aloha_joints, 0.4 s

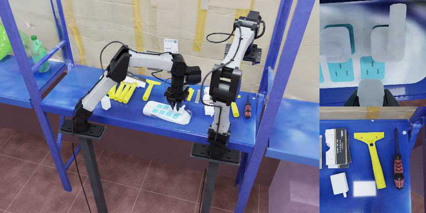R joints -13 77 98 -83 -6 -10, 277 -354 304, 48 -1 -88, -1 -100 0, 98. L joints -67 132 118 -78 1 -58, 173 -98 72, -1 1 -100, -15 -99 -1, 20. Camera -869 -285 979, 74 19 -65, 24 -97 0
[-1.166, 2.296, 2.066, -1.358, 0.009, -1.019, 0.20, -0.219, 1.341, 1.716, -1.451, -0.098, -0.179, 1.00]

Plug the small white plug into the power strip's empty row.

[-1.172, 2.296, 2.033, -1.325, 0.009, -1.029, 0.06, -0.219, 1.341, 1.716, -1.451, -0.098, -0.179, 1.00]
